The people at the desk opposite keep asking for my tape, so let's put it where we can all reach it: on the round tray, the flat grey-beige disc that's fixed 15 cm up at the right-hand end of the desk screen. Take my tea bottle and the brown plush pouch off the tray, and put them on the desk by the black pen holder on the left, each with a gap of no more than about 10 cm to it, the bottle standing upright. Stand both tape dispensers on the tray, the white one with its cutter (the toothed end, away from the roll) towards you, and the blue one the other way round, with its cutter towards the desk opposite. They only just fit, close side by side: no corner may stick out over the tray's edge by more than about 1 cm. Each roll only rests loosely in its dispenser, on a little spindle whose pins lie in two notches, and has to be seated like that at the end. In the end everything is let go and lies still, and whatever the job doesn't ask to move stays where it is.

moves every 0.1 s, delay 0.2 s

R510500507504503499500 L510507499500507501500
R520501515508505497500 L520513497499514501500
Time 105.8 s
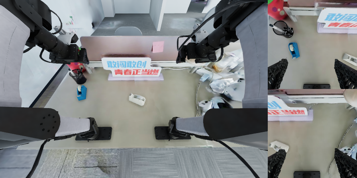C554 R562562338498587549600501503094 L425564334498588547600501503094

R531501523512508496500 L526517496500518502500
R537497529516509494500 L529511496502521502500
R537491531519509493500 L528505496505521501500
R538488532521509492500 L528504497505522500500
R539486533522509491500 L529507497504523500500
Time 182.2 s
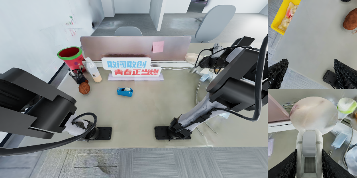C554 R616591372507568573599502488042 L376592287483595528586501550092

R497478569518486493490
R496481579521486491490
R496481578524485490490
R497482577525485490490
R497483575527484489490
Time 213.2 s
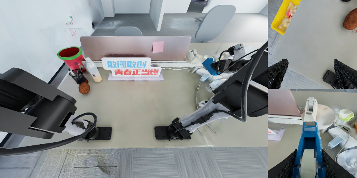C554 R622580358489558581599502512042 L376592287483595528586501551092

R530500539500507497490
R520500545501504496490
R514501548501503496490
R512502547501503496490
R514501547501503496490
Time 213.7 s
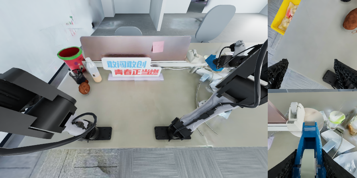C554 R631582369495558581600503505042 L376592287483595528586501551092

R514500546501504495490
R514500547501504495490
R512501546501504495490
R511501544502503495490
R511501532501503495490
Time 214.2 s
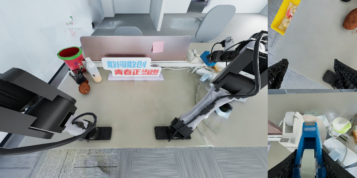C554 R630584387494559581600503505042 L376592287483595528586501551092

R511501527501503495490
R511500525502504495490
R510500525501504495490
R508501521501503495490
R508500521501503495490
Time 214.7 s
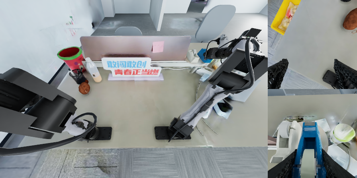C554 R630586395494559581600503504042 L376592287483595528586501551092

R508500518501503495490
R509500518502503495490
R508501517501502495490
R508501518501502495490
R509500519501502495490
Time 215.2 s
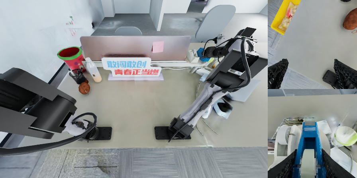C554 R629586399495559581600503504042 L376592287483595528586501551092

R507501517501503496490
R507502513501503496490
R507502510500503496490
R508502509500503496490
R509502509500502496490
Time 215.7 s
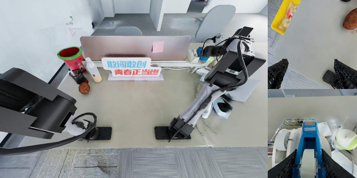C554 R629586402495558581600503504042 L376592287483595528586501551092

R508502509501502496490
R508502509501502496490
R507501507501502496490
R506499507501502496490
R505495505502501496490
R504493504502500497490
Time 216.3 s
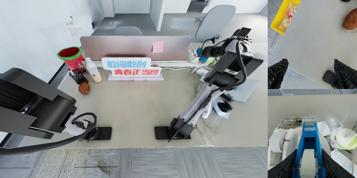C554 R630588403497560580600502503042 L376592287483595528586501551092

R503493502
R501496501
hold
R499503499
R499503499
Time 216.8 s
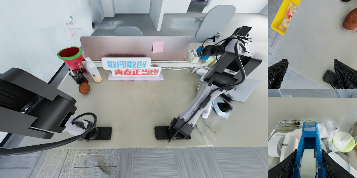C554 R631586405499558582600499502042 L376592287483595528586501551092

R499503499
R499503499
R499503499
R499503499
R499503499
R499503499
R499503499
R499503499
R499503499
R499503499
R498505499
R497507499
R497508499
R497504500
R498498502503500498490
R499494503504500497490
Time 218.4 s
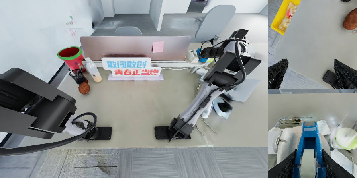C554 R630591404498561580600501502042 L376592287483595528586501551092

R498492502503500498490
R497494500
R497495500
R497496500
R500500500500500500490
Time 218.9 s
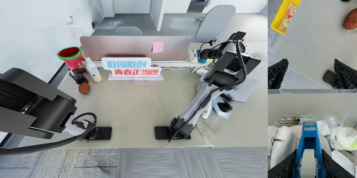C554 R631593405498559581600500502042 L376592287483595528586501551092

hold
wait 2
R500500500500500500514
R500500500500500500509
R500500500500500500508
R498502498
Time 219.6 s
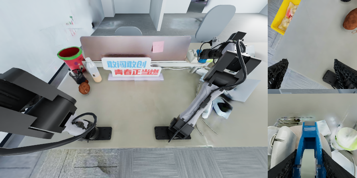C554 R631592405498558581600500502047 L376592287483595528586501551092

R497504497
R497504497
R498504497
R498504497
R498504497
R498497497
R498490496
R499482495
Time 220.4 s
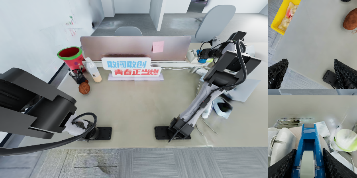C554 R631592405498558581600500502051 L376592287483595528586501551092

R500480495
R500477488
R501475482
R497475474499500501507
R496467468500500500507
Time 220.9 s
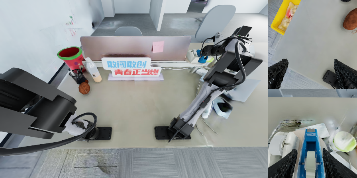C554 R630586404497559581600500503051 L376592287483595528586501551092

R493462464501501499534
R489467465501501499530
R487479470500500500515
R490489476
R494495480
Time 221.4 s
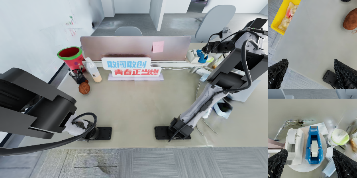C554 R627574394498558581600499503087 L376592287483595528586501551092

R496497482
R496495483
R496492485
R496491485501501500506
R496491485500501500506
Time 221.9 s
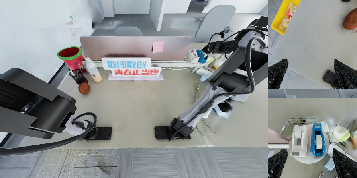C554 R625574390497559581600500504087 L376592287483595528586501551092

R496492485
R498493488
R499495489
R500497490
R500498491
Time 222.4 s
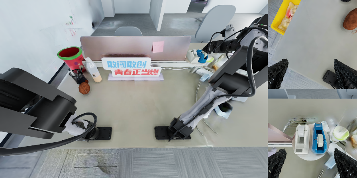C554 R623571388497559581600500504093 L376592287483595528586501551092

R501498491
R500498491
R500497493
R500497496
R499499499
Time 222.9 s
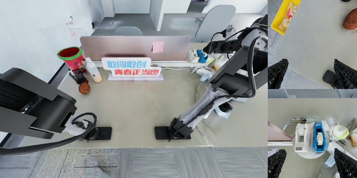C554 R624572386497559581600500503093 L376592287483595528586501551092

hold
hold
hold
hold
hold
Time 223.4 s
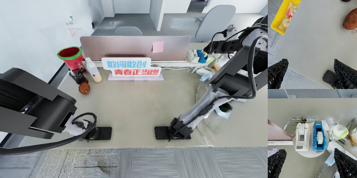C554 R623571385497559581600500503093 L376592287483595528586501551092

hold
hold
hold
hold
hold
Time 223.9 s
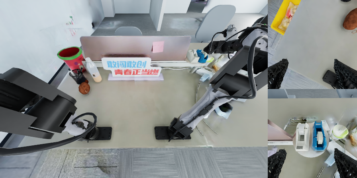C554 R623571385497559581600500503093 L376592287483595528586501551092

hold
hold
hold
hold
hold
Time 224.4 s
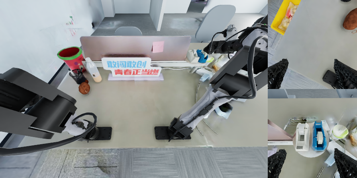C554 R623571385497559581600500503093 L376592287483595528586501551092

done
